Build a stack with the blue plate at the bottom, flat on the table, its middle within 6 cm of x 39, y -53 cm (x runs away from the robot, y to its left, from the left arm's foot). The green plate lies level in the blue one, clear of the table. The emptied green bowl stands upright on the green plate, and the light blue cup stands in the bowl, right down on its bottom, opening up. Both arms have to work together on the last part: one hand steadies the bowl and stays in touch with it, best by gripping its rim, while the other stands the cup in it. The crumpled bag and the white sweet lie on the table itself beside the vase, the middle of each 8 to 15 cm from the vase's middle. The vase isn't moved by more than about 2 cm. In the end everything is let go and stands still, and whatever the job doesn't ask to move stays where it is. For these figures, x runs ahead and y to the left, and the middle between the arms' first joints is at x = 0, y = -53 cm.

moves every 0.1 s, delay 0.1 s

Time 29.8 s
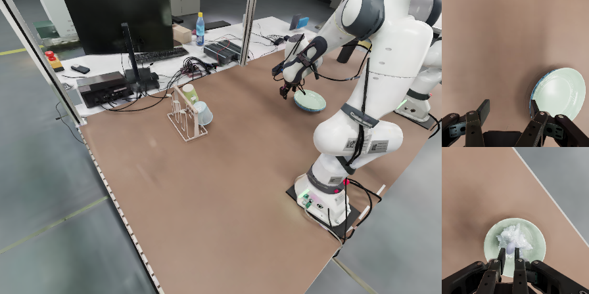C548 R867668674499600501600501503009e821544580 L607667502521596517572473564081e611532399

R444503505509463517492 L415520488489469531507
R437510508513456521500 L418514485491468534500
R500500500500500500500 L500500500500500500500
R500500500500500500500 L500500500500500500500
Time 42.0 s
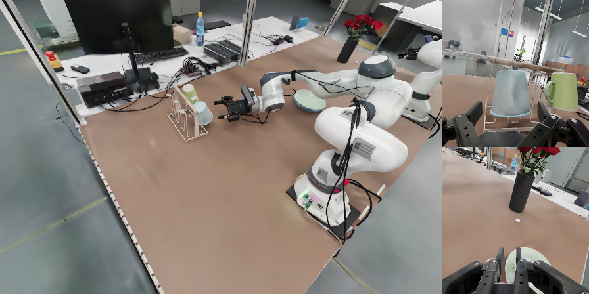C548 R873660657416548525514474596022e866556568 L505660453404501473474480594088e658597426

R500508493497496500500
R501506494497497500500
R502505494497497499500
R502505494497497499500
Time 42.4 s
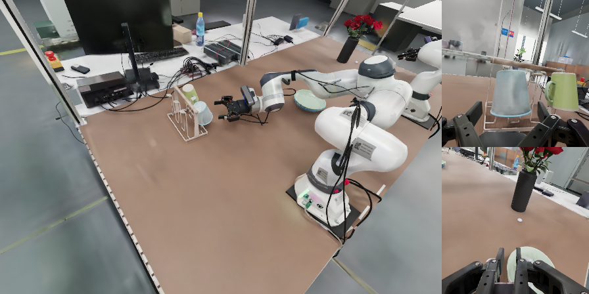C548 R872661656415548523512474596022e867558568 L505660453404501473474480594088e658597426

R502503496497498500500
R501502498
hold
hold
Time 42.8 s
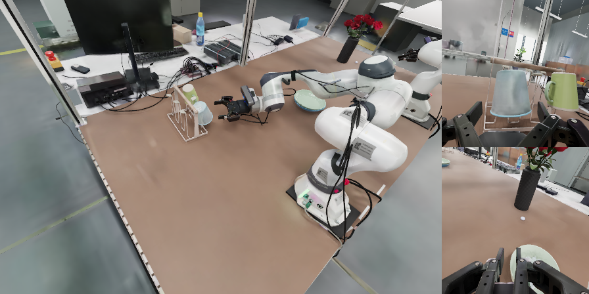C548 R873662655415549521510476596022e868558568 L505660453404501473474480594088e658597426

hold
R499498499
hold
hold
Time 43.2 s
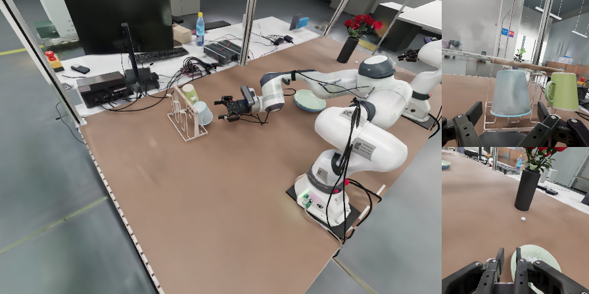C548 R873662655415548520510477597022e869559568 L505660453404501473474480594088e657597426

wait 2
R496508502 L493503498
R492516505 L486506496
R488527508 L477508494500498500500
R485536511 L470510493
R486537511e508516505 L466508494500499501500e481526512
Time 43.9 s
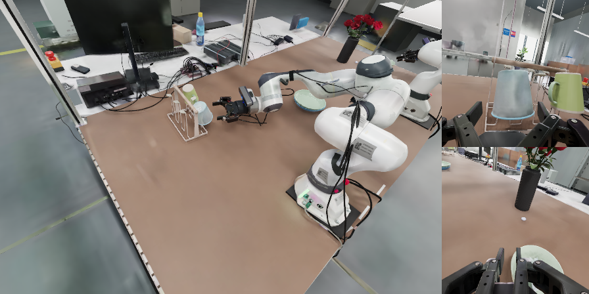C548 R871666656414547520510478597022e869561569 L501661450404502471471480594088e654598428

R488532510e509515503 L466507495e482528511
R491525509 L469504497
R495519507 L472501498
R499512505 L476499500500503502500
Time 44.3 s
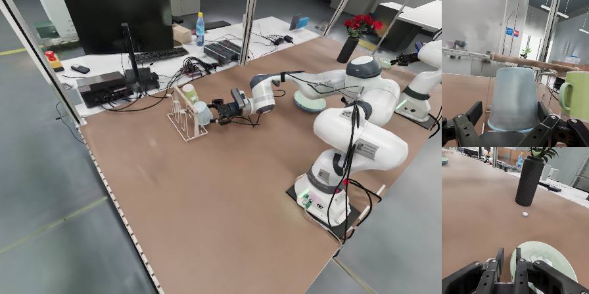C548 R866674658414547519510478597022e871565571 L492664447405502469469481593088e648601431

R501508503e508504494 L479498500500503502500
R502505503e507502493 L485498502500503501500
R502503503 L490498504
R502504502 L494498505
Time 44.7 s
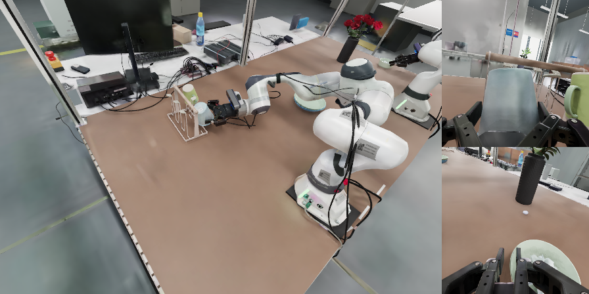C548 R866675659414548519509477597022e873566570 L488664446405501469469482593088e646604433

R501505502 L496498505
R499505502501501499478 L497498505
R498504501501500499478 L497498504
R499502500501500499478 L497498503
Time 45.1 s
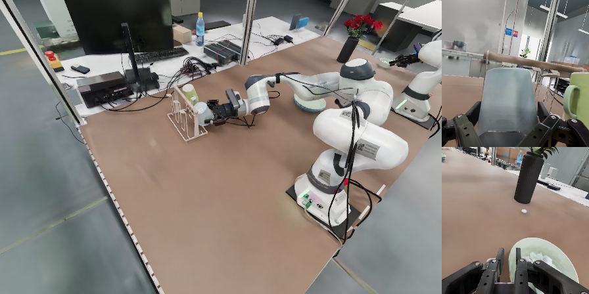C548 R867676660415548521510476597008e873567569 L488664447405502470470481594088e645605433

R499500498501500500492 L498498502
R500500498
R500500498 L502499500
R499500498 L503499500
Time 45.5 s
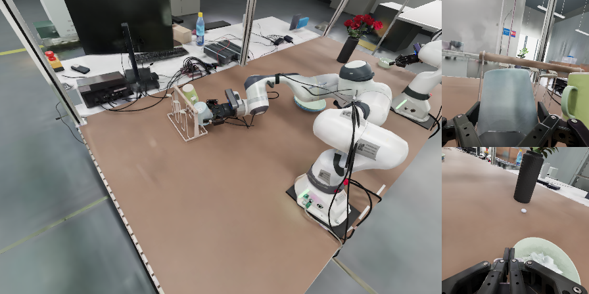C548 R867676660415548521510476597003e873567569 L486663447404501471472482594088e646606433

R499500498 L503499500
R498500498 L502499499
L501500498
L501500497
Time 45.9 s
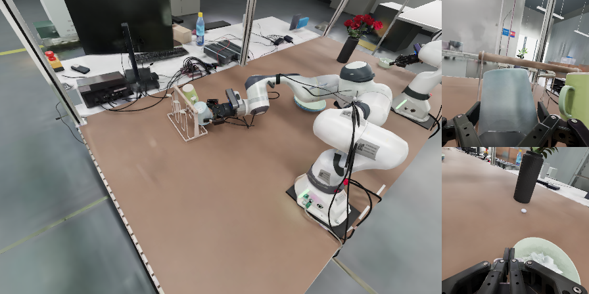C548 R867676659415548521510476597003e874567569 L487663448404501472472481594088e646607432

L501500497
L501500497
L501500497
L501500498
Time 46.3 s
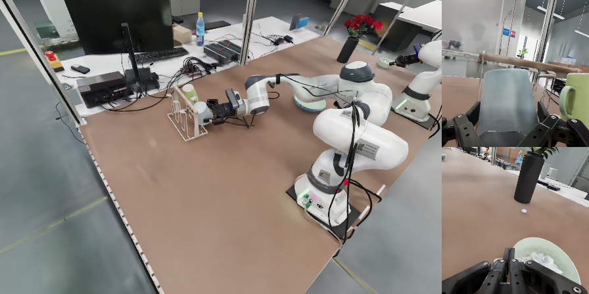C548 R867676659415548521510475596003e874567569 L487663447404501471472481594088e646607432

L501500499500499500460
L501500499500499500460
L501500499500499500460
L501500499500499500460
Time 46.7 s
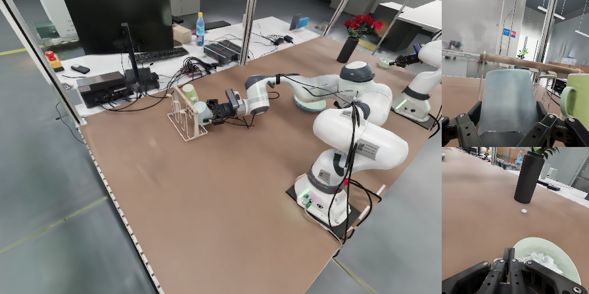C548 R867676659415548521510475596003e874567569 L487663447404501471472481594085e646607432

L501500500500499500460
L501500500500500500460
hold
hold
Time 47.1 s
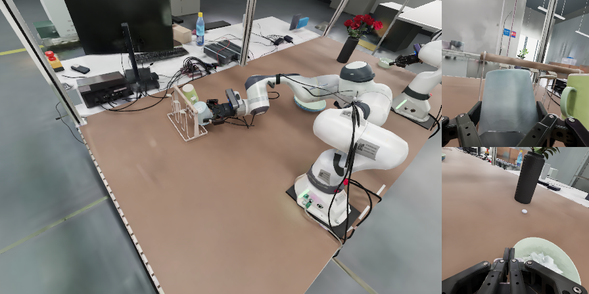C548 R866676659415548521510476596003e873566569 L487663447404501471472481594085e646607432

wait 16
R501490501 L503493501
R500480501 L505485503
R491471500495503499497 L506476504
R481464499490507499497 L506468504
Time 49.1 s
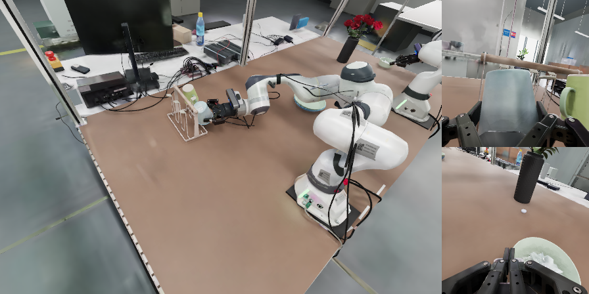C548 R867674660415548522511475596003e872563568 L488661447404500471472481594085e647606432

R457460496480514498497e463443483 L505461503
R438459493473520496497e447430480 L504457502
R419462487466526497497 L503453501
R408465480462529498497 L502452501
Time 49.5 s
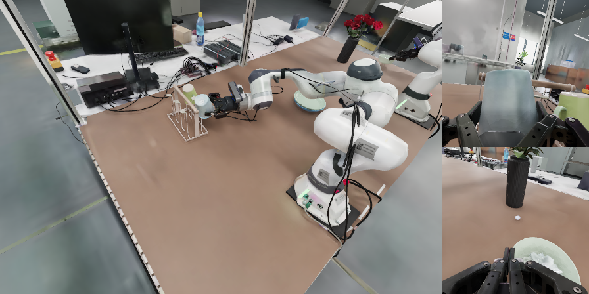C548 R855664661420554526528495596003e861550565 L489649448404498471472480594085e650601430

R404471474462531500497 L502453501501500496490
R405476471463533502497 L503456502501500495490
R407480470468533505497 L514466510502500490490
R410483470472533508497 L525476518504500485490
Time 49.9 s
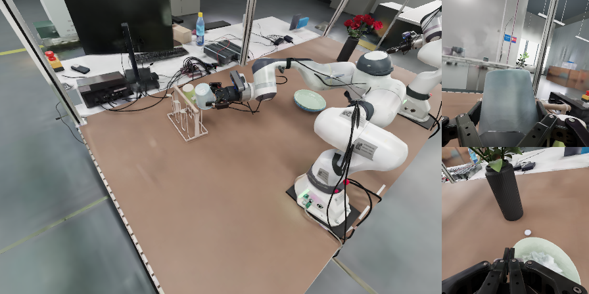C548 R826658656428563529557529577003e841534558 L490636448405500470470480593085e653591428

R411485471478532511497 L546490531507500476490
R412486472482530513497 L563500540509499469490
R412486473488527513497 L575510545513498460490
R411485475492524514497 L581516548515498454490
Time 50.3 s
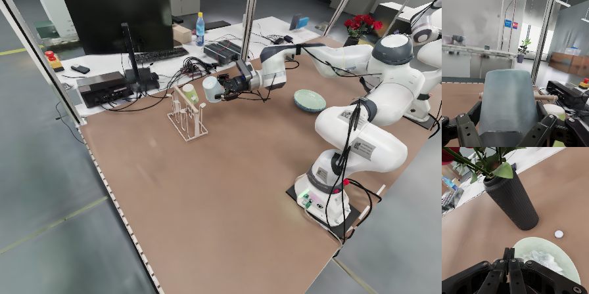C548 R799656649432560542573549548003e823526548 L505635458407521470467482593085e653570420

R409484477496518511497 L580520550517498449490
R408482478498511508497 L578522553518498446490
R414482483500505504497 L574520554520499445490
R420481488e475498475 L571515556521499446490
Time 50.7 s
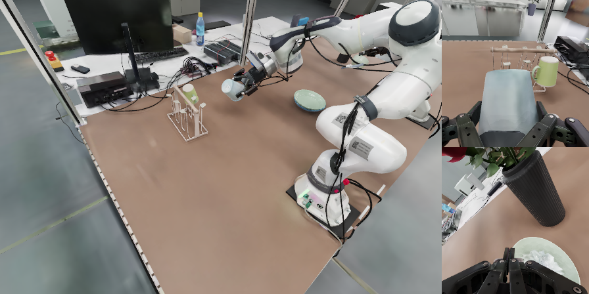C548 R774655640435557551575558532003e810523540 L531645470429566474458489590085e641545406

R439483497502499502497e487499486 L568509556522499447490
R453485503502498503498 L566503555523499448490
R476488514499498509497 L566497554523500450490
R493491523495499513497 L565494551523500452490
